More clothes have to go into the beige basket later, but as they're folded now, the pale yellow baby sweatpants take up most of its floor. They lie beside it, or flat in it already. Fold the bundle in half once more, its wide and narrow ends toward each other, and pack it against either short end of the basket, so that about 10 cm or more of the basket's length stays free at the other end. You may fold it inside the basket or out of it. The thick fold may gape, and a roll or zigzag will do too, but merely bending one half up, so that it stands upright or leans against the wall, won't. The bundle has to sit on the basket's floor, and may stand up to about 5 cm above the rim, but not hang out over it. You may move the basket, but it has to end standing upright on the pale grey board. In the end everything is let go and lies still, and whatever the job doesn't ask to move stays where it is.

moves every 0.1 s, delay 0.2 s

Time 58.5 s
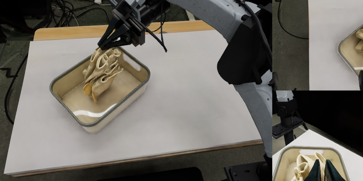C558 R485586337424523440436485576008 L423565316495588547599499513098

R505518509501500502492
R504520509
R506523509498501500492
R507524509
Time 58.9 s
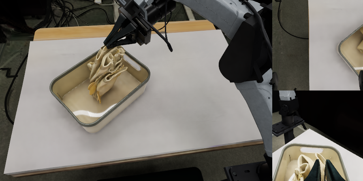C558 R487586337423524440436481575008 L423565316495588547599499513098

R508523509497501499492
R505519507
R503520504
R501519503496500498492
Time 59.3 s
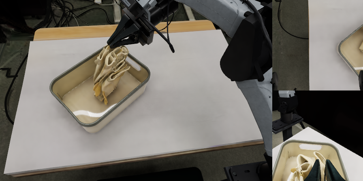C558 R489587339422523442437479575008 L423565316495588547599499513098

R501518502496500498492
R501517503496500498492
R501517502496500498492
R500516503497501498492
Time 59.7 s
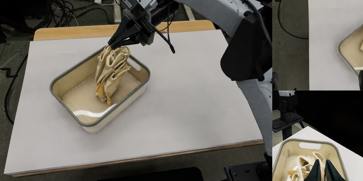C558 R489588339422523442437479575008 L423565316495588547599499513098

R500515503497501498492
R500509501497500498492
R500502501
R499499502
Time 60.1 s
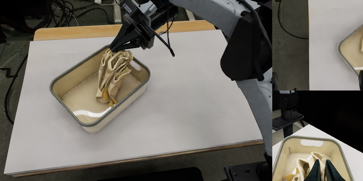C558 R490592340423523441437482576008 L423565316495588547599499513098

R499496502
R499496501
R500498501
hold
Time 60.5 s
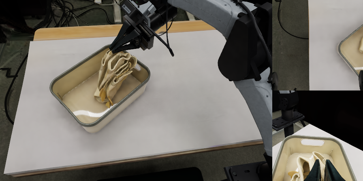C558 R490593340423523441437482576008 L423565316495588547599499513098

hold
hold
hold
hold
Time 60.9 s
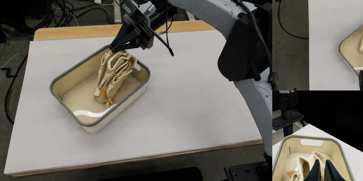C558 R490593340423523441437481575008 L423565316495588547599499513098

R496493499496504498492
R493486497494507495492
R494477491487509489492
R494471487485510485492
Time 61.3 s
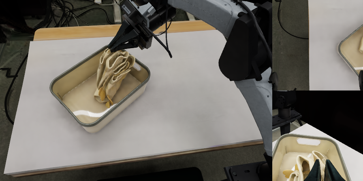C558 R488593342421522443439478576008 L423565316495588547599499513098

R493471486485515487492
R491472484486519489492
R493474481481523488492
R493479484479526487492
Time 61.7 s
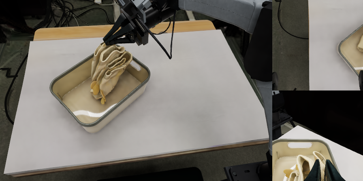C558 R485588343414522454450480584008 L423565316495588547599499513098

R493486488479528488492
R492489492482529490492
R495490496487530493492
R497490500491531496492
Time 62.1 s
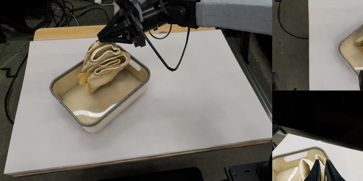C558 R482583340408523469467492594008 L423565316495588547599499513098

R500490503494532498492
R501490505496532499492
R502490506497532499492
R503490507499532500492
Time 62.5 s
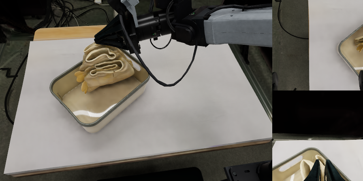C558 R481584339404526496496500600008 L423565316495588547599499513098

R504489508500533501492
R506488509500533502492
R508488509500534502492
R510487510501534502492
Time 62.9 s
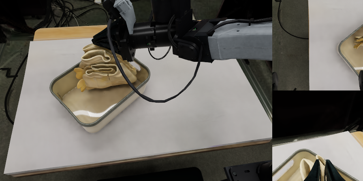C558 R479584339406528517518501598008 L423565316495588547599499513098

R511487510502534503492
R513486511502534504492
R515487510502534504492
R516487510502535504492
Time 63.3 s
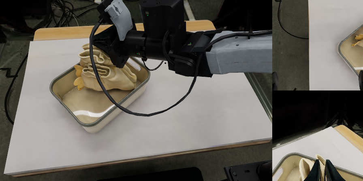C558 R478585340416530545547499588008 L423565316495588547599499513098

R517488509502535504492
R517488510502535504492
R515488510502527504492
R512488510502519504492
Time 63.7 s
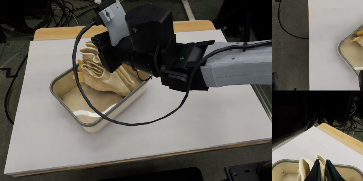C558 R480585341429530564567498575008 L423565316495588547599499513098

R510488507502512504492
R506488504502508504492
R504488501502506504492
R503489501501506504492
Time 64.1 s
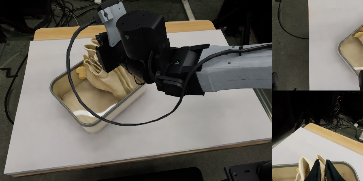C558 R482585343439529574577497564008 L423565316495588547599499513098

R502489500501504504492
R501491500501503503492
R501493499
R500494499
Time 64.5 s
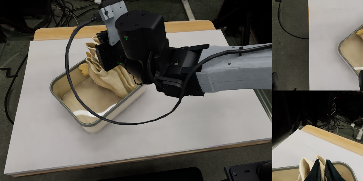C558 R483584344443528577580498560008 L423565316495588547599499513098

R500495499
R500495500
R500496499
R500496499
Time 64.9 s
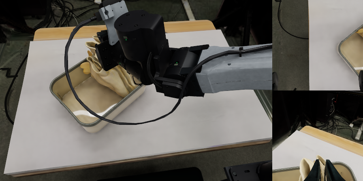C558 R483583343443527578580498559008 L423565316495588547599499513098

R500497499
R500497499
R500497499
R500497499
R500497499
R500497499
R500497500
R500497500
R500497500
R500498500
hold
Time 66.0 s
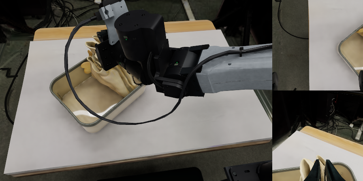C558 R483583343443527578580498559008 L423565316495588547599499513098

hold
hold
hold
hold
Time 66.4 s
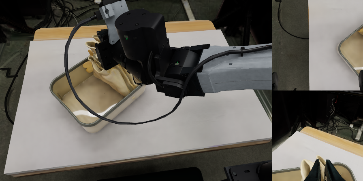C558 R483583343443527578580499559008 L423565316495588547599499513098

hold
R496506499502499498492
R492513498504500495492
R488521494505499491492
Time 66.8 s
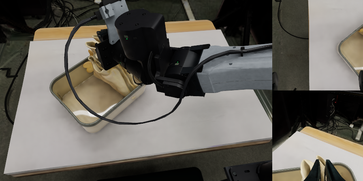C558 R483582343443526578580499560008 L423565316495588547599499513098

R485530491506500487492
R484537490506501484492
R485539490506502483492
R484534488506502485492
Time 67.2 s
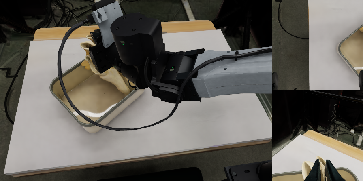C558 R478583340441523577578492562008 L423565316495588547599499513098

R484530487505502487492
R483529485504503489492
R482529485503503490492
R483530485502503491492
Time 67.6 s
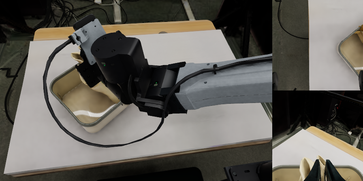C558 R471586334441524577576482563008 L423565316495588547599499513098

R484530486502504492492
R491528492501504492492
R492527493499505494492
R493526494498505495492
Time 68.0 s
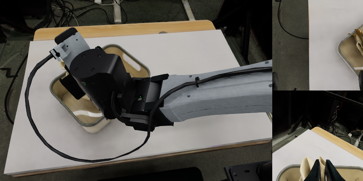C558 R465588327441523577575480563008 L423565316495588547599499513098

R492526494498505497492
R495528496498504496492
R497529497497504496492
R497527498497504496492
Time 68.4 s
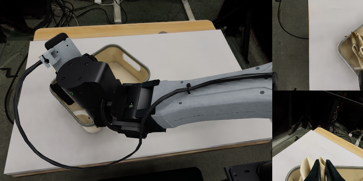C558 R462588325441522578576480563008 L423565316495588547599499513098

R495526496497504496492
R495527495497504496492
R495528495498504497492
R497529497498504496492
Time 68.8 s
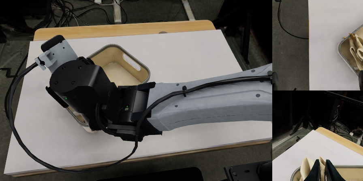C558 R460588323441523578576483562008 L423565316495588547599499513098

R499529499498504495492
R500526501499504495492
R500526502499504495492
R501527502499503495492
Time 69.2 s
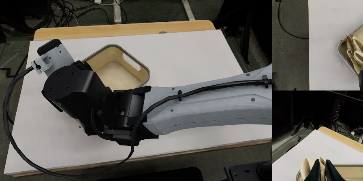C558 R459588322442523578577485562008 L423565316495588547599499513098

R501528501499503494492
R501524501499502495492
R502516500499502496492
R501509500
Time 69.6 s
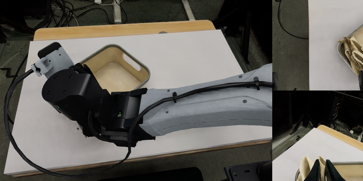C558 R459592322444524579578483560008 L423565316495588547599499513098

R500507499
R499506498
R499505498
R499504498
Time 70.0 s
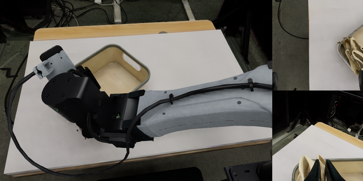C558 R460594323446525580579482559008 L423565316495588547599499513098

R499504498
R499503498
R499503499
R499503499
R499502499
R499502499
R499502499
R499502499
R499502499
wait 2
R504504503495500507492
R508506506491500513492
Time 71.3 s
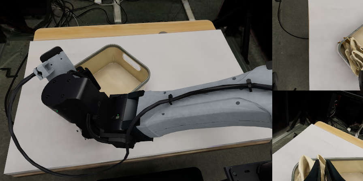C558 R460594323446526580579482559008 L423565316495588547599499513098

R514510512486501518492
R521514517484501519492
R524504522483503523492
R526494526483505526492
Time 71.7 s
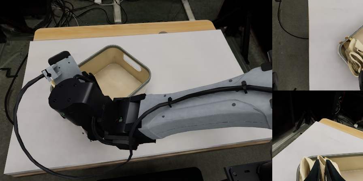C558 R460600322442528577579495561008 L423565316495588547599499513098

R526487525483506527492
R526485524483506527492
R525489523483506526492
R525493523483506526492
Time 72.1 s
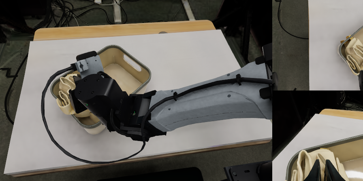C558 R466607328440531573580521557008 L423565316495588547599499513098

R524499521482507525492
R523503520482507523492
R518500514487506517492
R516501512489505514492
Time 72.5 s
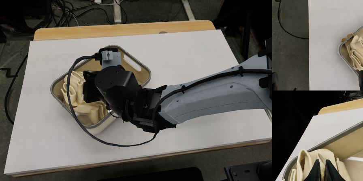C558 R472610334437530572574552543008 L423565316495588547599499513098

R515503511490505513492
R515505512490505512492
R514504512492504510492
R512505510493504508492
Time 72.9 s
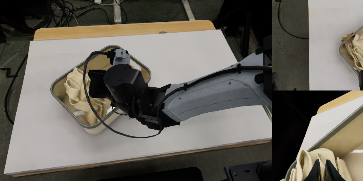C558 R474612336436530571568564534008 L423565316495588547599499513098

R512506510494504507492
R511507510494504507492
R512509510494505506492
R512510510494505506492
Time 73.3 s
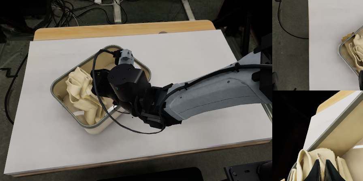C558 R476614337435531570563573526008 L423565316495588547599499513098

R513509510495504504492
R513508509497504502492
R512506509499503500492
R512505509500503499492
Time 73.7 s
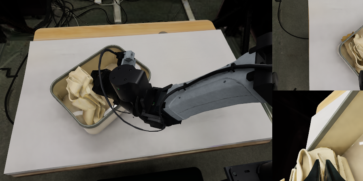C558 R476615337434531569558579521008 L423565316495588547599499513098

R512505509500503499492
R512505509501503498492
R510504507501503498492
R508503506501502498492
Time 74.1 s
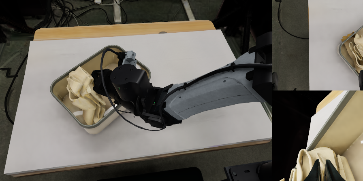C558 R476616338434531569557580519008 L423565316495588547599499513098

R506502504
R505501504
R503500503
R503499502
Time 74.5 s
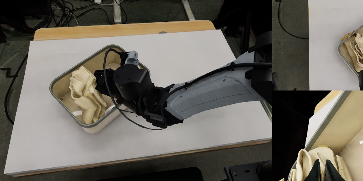C558 R478617338435531569558580518008 L423565316495588547599499513098

R502500501
R502499501
R502499501
R502499501
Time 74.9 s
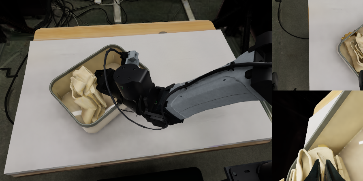C558 R478617339435531570558579519008 L423565316495588547599499513098

R502499501
hold
hold
hold
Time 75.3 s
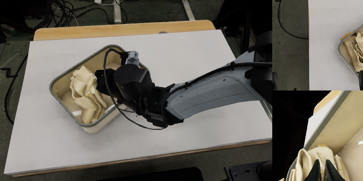C558 R478617339435531570559579519008 L423565316495588547599499513098

hold
hold
hold
hold
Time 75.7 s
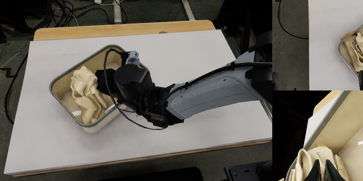C558 R478617339436531570559579519008 L423565316495588547599499513098

R502500503499501501492
R505501506498501502492
R507502509497501503492
R508503509495501504492
R507505508495501504492
R506505506495500504492
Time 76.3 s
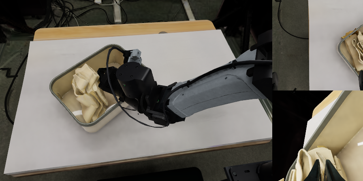C558 R481617342437531571558579517008 L423565316495588547599499513098

R504505504495500503492
R504506503495500503492
R504506503495499503492
R503507502495499503492
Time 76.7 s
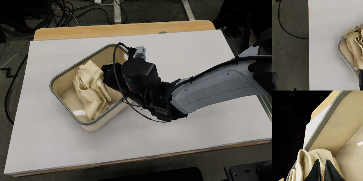C558 R483617344438531572556581513008 L423565316495588547599499513098

R501506500496499502492
R499506497497498502492
R497505496497497501492
R497506495497497501492
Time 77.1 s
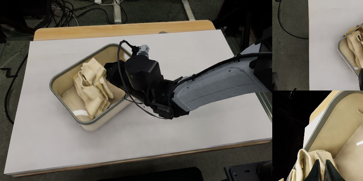C558 R485617346438532572555583511008 L423565316495588547599499513098

R496505495497497501492
R496505495497497501492
R496505495498497501492
R496504495498498501492
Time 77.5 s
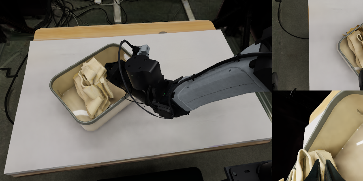C558 R485617346438532572555583511008 L423565316495588547599499513098

R497504495
R497504496
R497503496
R498503497
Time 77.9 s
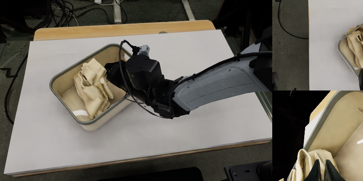C558 R485618346437532571554584510008 L423565316495588547599499513098

R498503498
R499503499
R500503500
R500503500
R500502500
R500502500
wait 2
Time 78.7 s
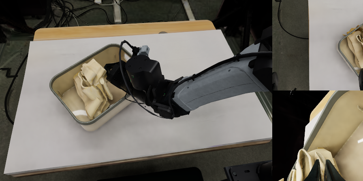C558 R484618346437532570553584510008 L423565316495588547599499513098

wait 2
R502494501505497494492
R504487501510494489492
R505479500514492486492
R507471500517491484492
R509466502519490484492
R508461504520490485492
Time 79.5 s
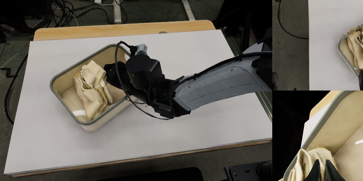C558 R484617345435534569560578518008 L423565316495588547599499513098

R506457503520489485492
R504453501521488486492
R506454503521489487492
R508456506522491487492
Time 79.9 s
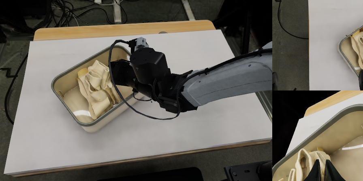C558 R488614346437537568572561534008 L423565316495588547599499513098

R511459508522493487492
R512461508522494487492
R514464509522496486492
R515466510522496486492
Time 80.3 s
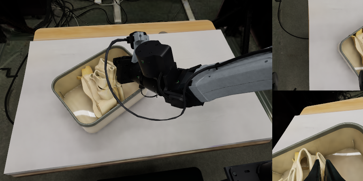C558 R492611348439538569579537549008 L423565316495588547599499513098

R515469512522497486492
R514467515522498488492
R508463513519499494492
R507463514518500496492
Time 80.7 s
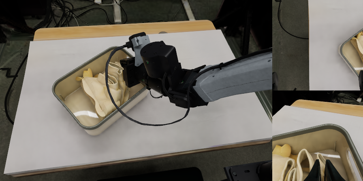C558 R497615349443542571581511558008 L423565316495588547599499513098

R506465514517500497492
R507468514516501496492
R506469513514501498492
R505472513513501498492
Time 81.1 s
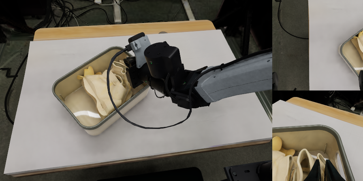C558 R499615351445539573579498561008 L423565316495588547599499513098

R505474513513502497492
R505477513513502495492
R504477512513502495492
R503475511511502499492
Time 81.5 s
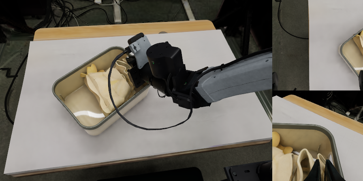C558 R501616352447538575577485562008 L423565316495588547599499513098

R502473510509502502492
R501472510508502504492
R501472510507503505492
R501473509506503505492
